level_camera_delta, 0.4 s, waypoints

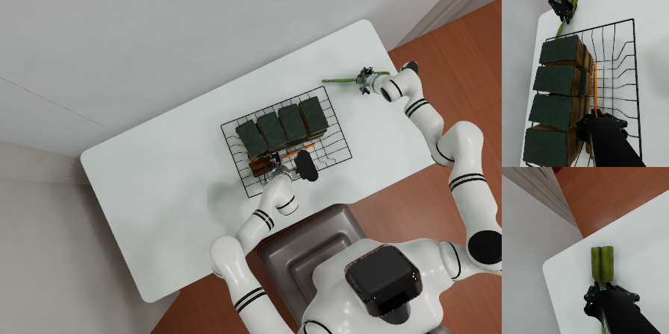R 387 1205 409, -1 93 38, 3 38 -93, 22. L 93 1178 123, 4 92 40, 42 34 -84, 9. Camera 1225, 0 100 8, 100 0 0

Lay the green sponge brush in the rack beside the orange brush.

R498500500500500500478 L501500500500500500517
